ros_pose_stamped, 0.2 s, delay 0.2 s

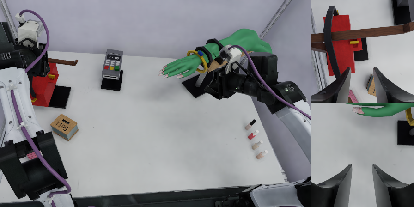R 352 -156 299, 70 43 -57, 53 -85 0, 33. L 444 408 265, 80 -21 -56, -22 -97 5, 37. Camera -118 200 859, 56 -21 -80, -11 -98 18
right_pose: {position: {x: 0.3524, y: -0.1558, z: 0.2987}, orientation: {x: -0.851, y: -0.243, z: -0.448, w: 0.126}}
right_gripper: {position: 0.0328}
left_pose: {position: {x: 0.4443, y: 0.4075, z: 0.2653}, orientation: {x: 0.878, y: -0.089, z: 0.464, w: 0.074}}
left_gripper: {position: 0.0369}

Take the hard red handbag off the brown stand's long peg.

right_pose: {position: {x: 0.3450, y: -0.1573, z: 0.2901}, orientation: {x: -0.859, y: -0.232, z: -0.441, w: 0.120}}
right_gripper: {position: 0.0332}
left_pose: {position: {x: 0.4465, y: 0.4430, z: 0.2588}, orientation: {x: 0.908, y: -0.065, z: 0.411, w: 0.039}}
left_gripper: {position: 0.0367}
